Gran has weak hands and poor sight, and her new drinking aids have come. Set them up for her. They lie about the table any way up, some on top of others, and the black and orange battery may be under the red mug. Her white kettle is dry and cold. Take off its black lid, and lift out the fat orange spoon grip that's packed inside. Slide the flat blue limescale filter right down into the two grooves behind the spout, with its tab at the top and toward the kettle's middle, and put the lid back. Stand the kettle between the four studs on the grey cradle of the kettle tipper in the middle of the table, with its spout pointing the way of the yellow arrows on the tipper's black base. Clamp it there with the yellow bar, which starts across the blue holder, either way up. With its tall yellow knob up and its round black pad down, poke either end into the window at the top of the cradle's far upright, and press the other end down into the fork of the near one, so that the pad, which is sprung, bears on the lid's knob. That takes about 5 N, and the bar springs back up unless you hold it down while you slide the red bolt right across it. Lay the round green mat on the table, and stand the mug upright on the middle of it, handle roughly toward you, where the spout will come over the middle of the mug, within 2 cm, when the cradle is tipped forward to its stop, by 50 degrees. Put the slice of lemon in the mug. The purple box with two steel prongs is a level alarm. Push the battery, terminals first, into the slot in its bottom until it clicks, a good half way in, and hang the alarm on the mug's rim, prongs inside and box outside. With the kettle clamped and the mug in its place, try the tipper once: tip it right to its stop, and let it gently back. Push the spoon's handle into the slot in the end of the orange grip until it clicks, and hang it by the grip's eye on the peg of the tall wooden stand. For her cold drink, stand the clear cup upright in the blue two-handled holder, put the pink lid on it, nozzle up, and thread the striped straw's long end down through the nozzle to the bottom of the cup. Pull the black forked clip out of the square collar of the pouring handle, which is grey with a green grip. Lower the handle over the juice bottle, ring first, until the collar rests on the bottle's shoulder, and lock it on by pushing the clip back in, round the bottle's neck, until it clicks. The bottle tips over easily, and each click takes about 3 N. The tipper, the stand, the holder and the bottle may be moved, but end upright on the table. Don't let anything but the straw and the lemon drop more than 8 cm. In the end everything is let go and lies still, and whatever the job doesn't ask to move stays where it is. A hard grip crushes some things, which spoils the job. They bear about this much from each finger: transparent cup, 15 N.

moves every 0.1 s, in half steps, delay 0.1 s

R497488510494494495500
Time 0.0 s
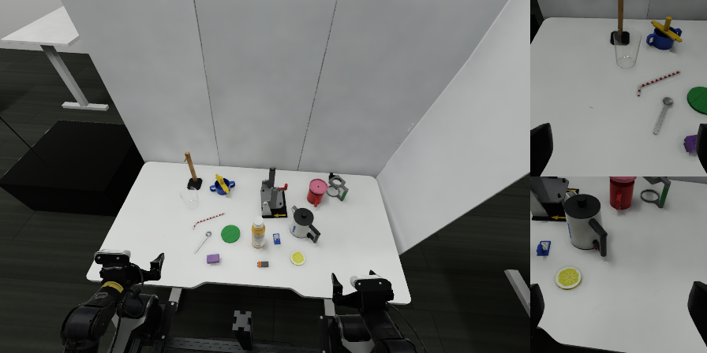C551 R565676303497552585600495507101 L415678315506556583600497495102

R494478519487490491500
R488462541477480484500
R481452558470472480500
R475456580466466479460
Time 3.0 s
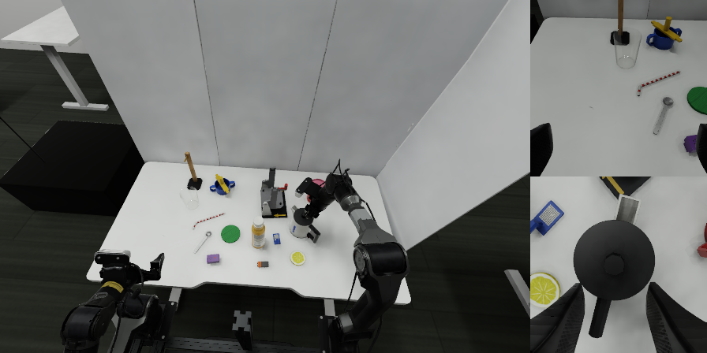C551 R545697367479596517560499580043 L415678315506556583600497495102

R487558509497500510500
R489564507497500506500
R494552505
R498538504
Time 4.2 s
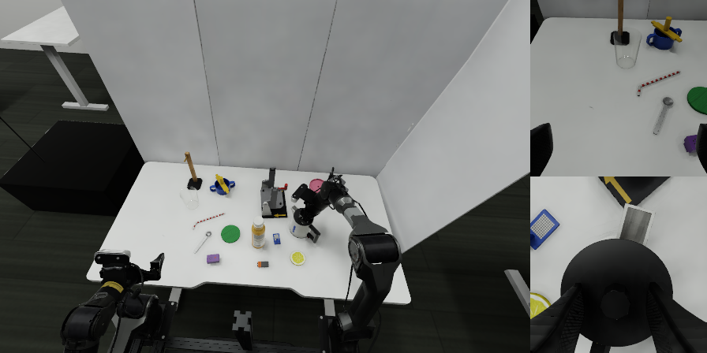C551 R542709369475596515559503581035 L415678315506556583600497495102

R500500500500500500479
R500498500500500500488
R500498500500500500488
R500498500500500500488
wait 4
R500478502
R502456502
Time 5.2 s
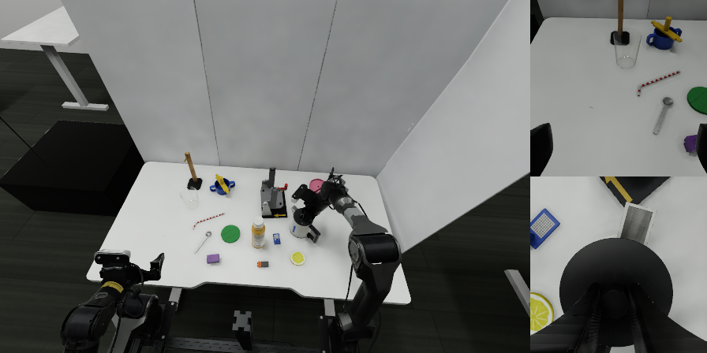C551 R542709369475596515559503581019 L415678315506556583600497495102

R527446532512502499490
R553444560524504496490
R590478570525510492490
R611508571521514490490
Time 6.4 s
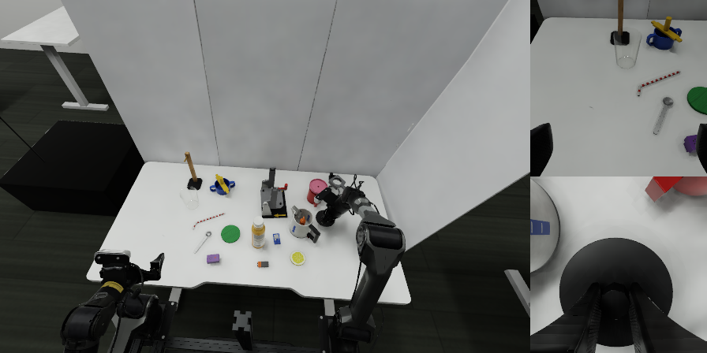C551 R569725376482597519574500567019 L415678315506556583600497495102

R504506504
R504504504
R504504502
R502504502
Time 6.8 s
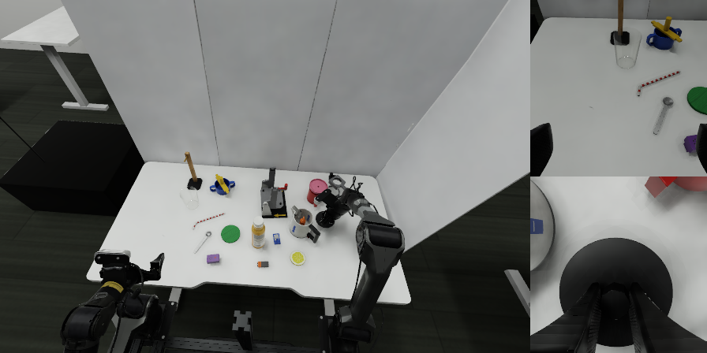C551 R569726376483597520575500567019 L415678315506556583600497495102

hold
hold
hold
hold
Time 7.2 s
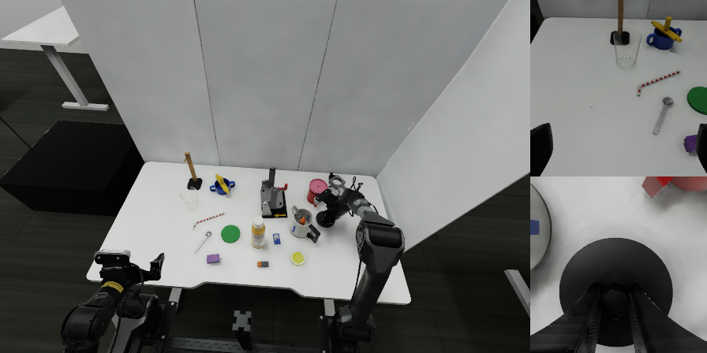C551 R570727376483597520575499567019 L415678315506556583600497495102

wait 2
R502516502501502506490
R504534502503504510490
R504538502501504508490
R502532500
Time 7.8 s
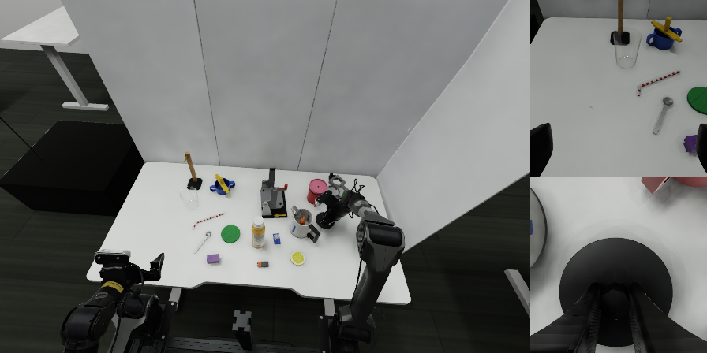C551 R570730376480596521576501565019 L415678315506556583600497495102

R500516502
R500504502
hold
hold
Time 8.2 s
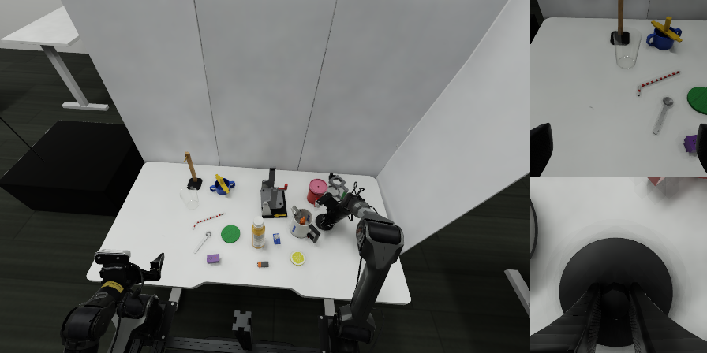C551 R570733376479596521576502565019 L415678315506556583600497495102

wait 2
R500500500500500500516
R500500500500500500516
R500500500500500500511
hold
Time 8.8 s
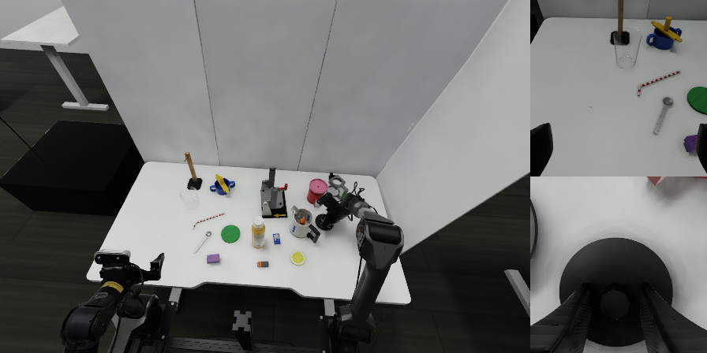C551 R570733376479596521576502565033 L415678315506556583600497495102

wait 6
R504480496 L505498512490504503500
R507458491 L510496523480508504500
R503420484498508502500 L520496546466516507460
R496388478494518503500 L530496566461522509460
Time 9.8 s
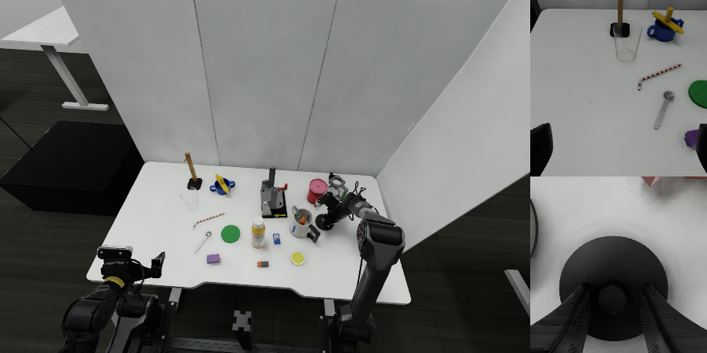C551 R571730376479595522577502564033 L415678317506562578600498494095

R470386479488542503493 L537506581457524512460
R446398481482560504493 L542516589455526512463
R424416478480574504500 L548536592453526514476
R418428477480578502500 L554550594453528514491
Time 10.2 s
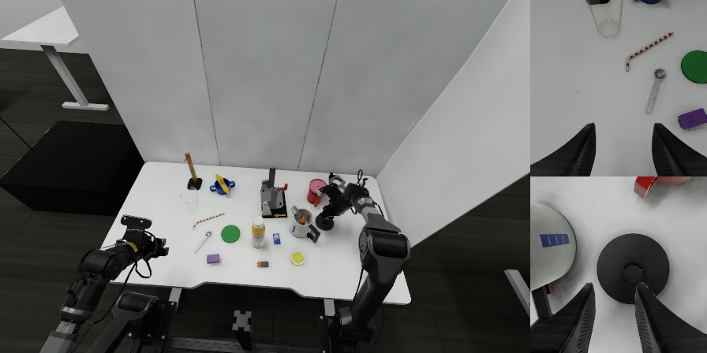C551 R566714373482596520590507543027 L421681329510582556598501481036

R417434473484580497500 L564572591453528514500
R419438471487580493500 L566588587455528516500
R425446468491576491500 L569606574457528516500
R431452468495572488500 L566618565457528516500
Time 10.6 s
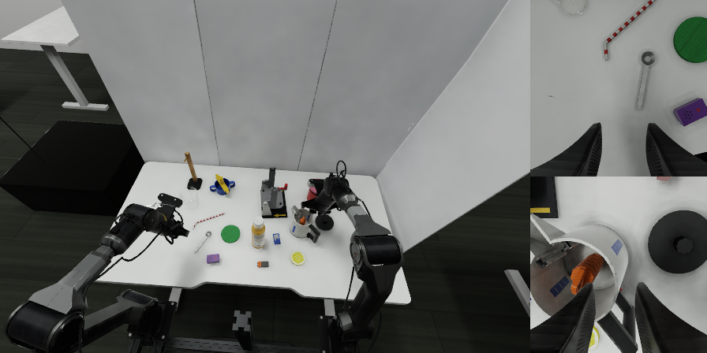C551 R551705369492598516600508500027 L430693343509596527594501466031

R454482478499554488500 L558624547463526515500
R473510490501536490500 L551626536469522513500
R490514497503518494500 L534610521483514508500
R500512500502508496500 L521594514492510505500
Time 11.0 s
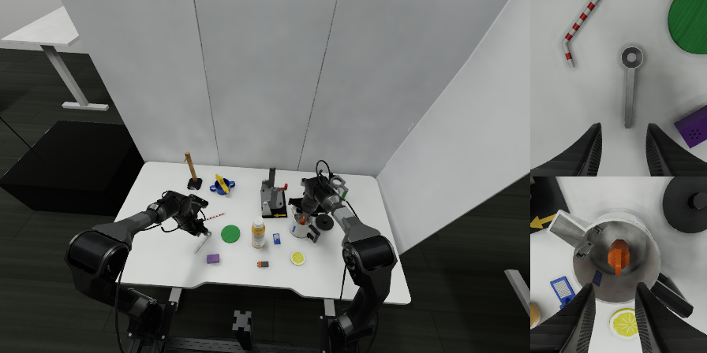C551 R542703366502599515596503472027 L438714349503600504589499455031

R502506500 L511556509498506502500
L504530500
L502512496
L502508496
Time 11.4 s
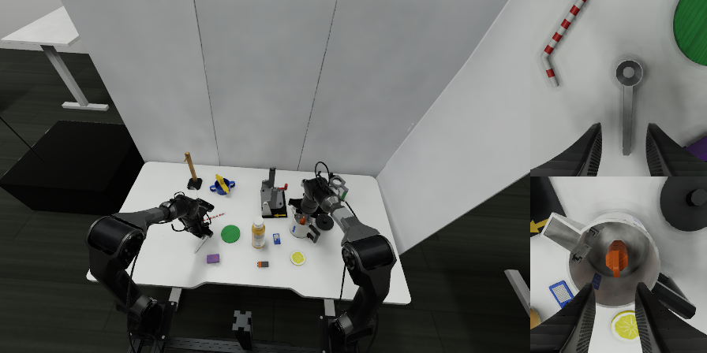C551 R543704366502599516595502470027 L440722351502600503588499453031

L501508494
L501508494
L500506496
L500504498
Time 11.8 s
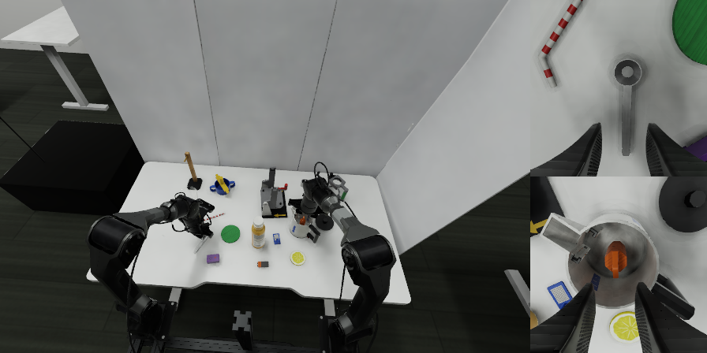C551 R543704366504599516595501470027 L440723351502600502588499452031

hold
hold
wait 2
R500520504 L502524498
R501542508 L504546496
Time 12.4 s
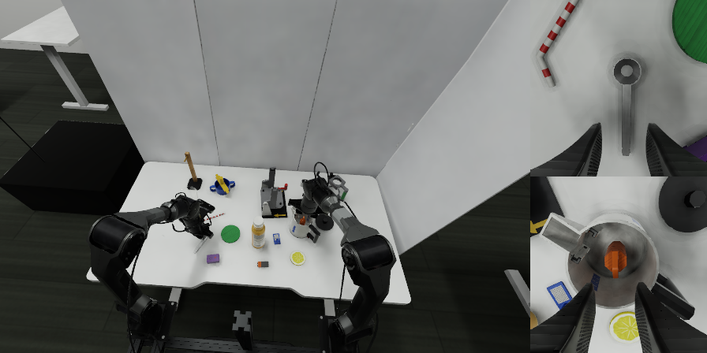C551 R543704366504599516595501470027 L440724351502600502588499452031

R501558512502502498500 L504560496
R503560514 L502564498500502498500
R503546512 L502550502
R503532510 L502536504
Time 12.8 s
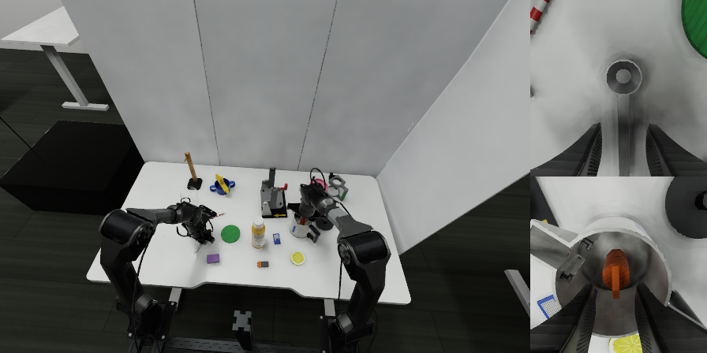C551 R543713367505599516595500470027 L441733350502600501587499450031

R503516506 L500518504
R504506504 L498506502
R504500504 L498504502
R504498502 L498504502
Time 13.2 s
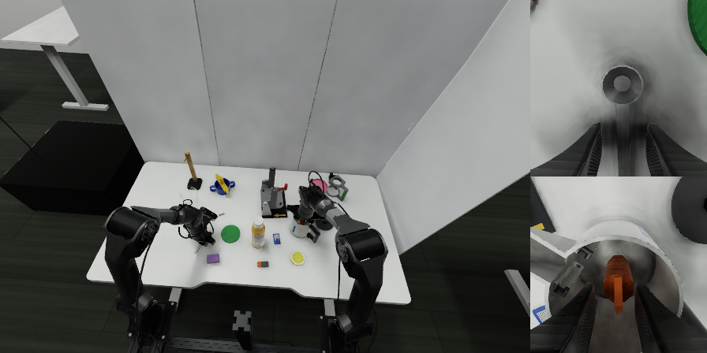C551 R543716367505599516595500470027 L441736350502600502586499449031

R504498502
R504498502
R502498502500500500473
R502498502500500500473
R502498502500500500488
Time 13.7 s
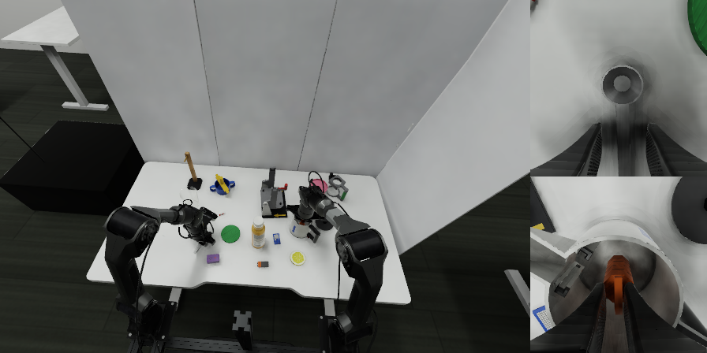C551 R543716367505599516595500470008 L441736350502600502586499449031

hold
hold
hold
L500504500500496500470
L500504502500496500470
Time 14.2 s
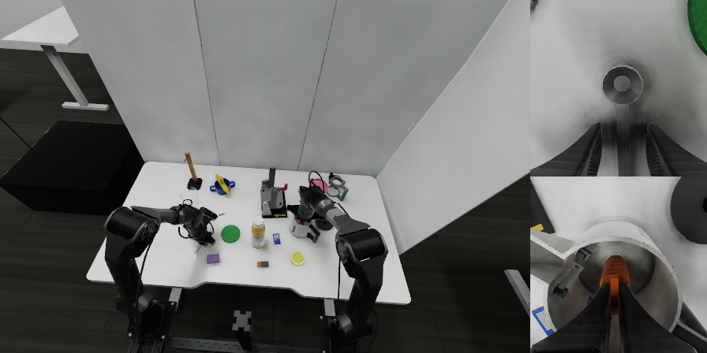C551 R543716368505599516595500470005 L441736350502600502586499449023

L498504500500496500485
L500504498500498500493
L500504498500498500493
L500504498500498500493
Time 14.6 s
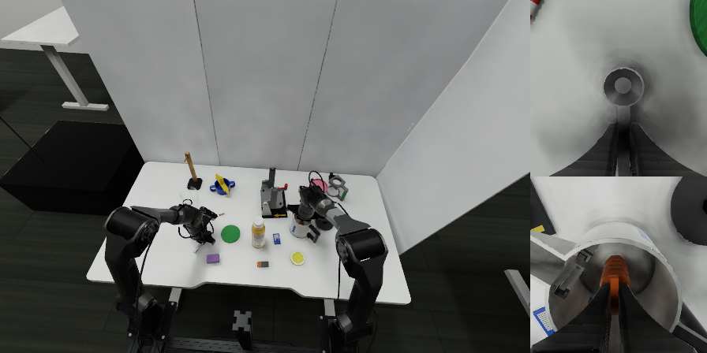C551 R543716368505598517595501470005 L441736351502600502586500450008

hold
hold
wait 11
R500476498 L500482500500498500493
R500452498 L502460502500496498493
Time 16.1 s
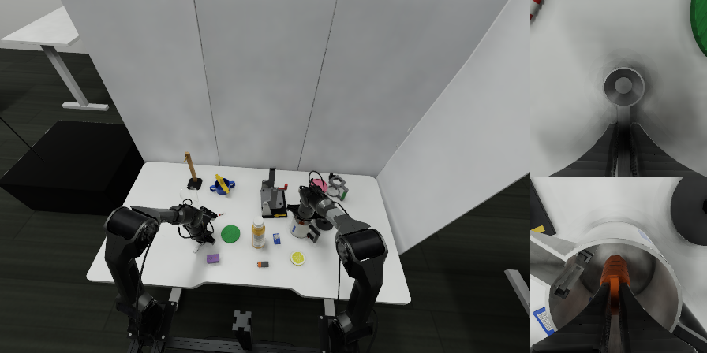C551 R543716368505598517595501470005 L441736351502600502587500450008

R500408498504498500496 L526438528503474488493
R500372500510494499496 L551418560508452475493
R503352514536482495496 L574410588513434463493
R508350525559472491496 L583410597512426457493
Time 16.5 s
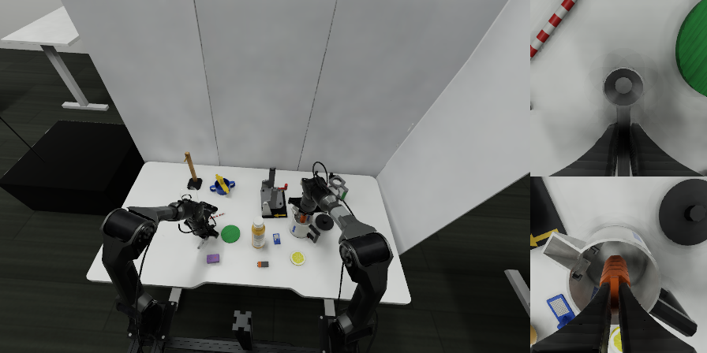C551 R544702369505598520596501471005 L446730355508600504593494464008

R516368549580474493496 L583408599510422451493
R520386567592480498496 L583408599506422449493
R512408567589486510496 L579408596501426446493
R503418562586488519496 L576406594499428444493
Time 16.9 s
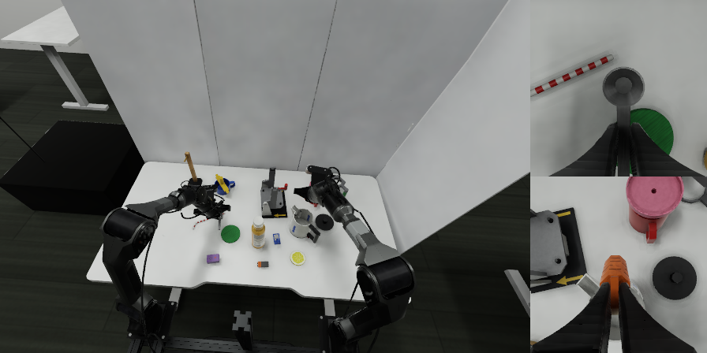C551 R546682377503581558599507485005 L461717372529594518595470504008

R484430544577482527496 L572398590497432442493
R464440525571478534496 L568390590495434440493
R436454500560468541496 L564380587495438438493
R414464481550462550496 L561376583492442436493
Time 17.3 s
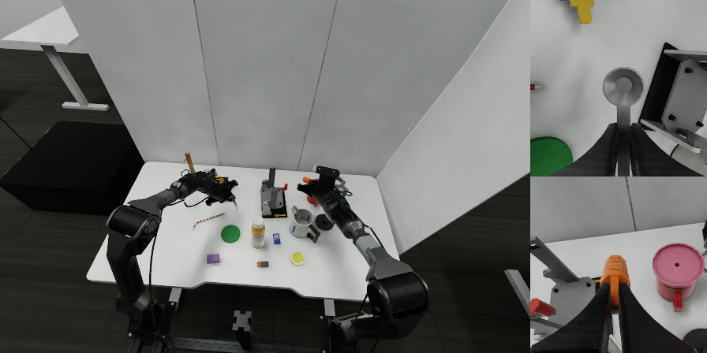C551 R544674384487551585597525500005 L473703387546583531573445539008

R392478453537454559496 L560380565493452440493
R378486432528446564496 L558386549493458444493
R379490422517448561496 L552412516497474464493
R387490423511450557496 L549434492500486478493
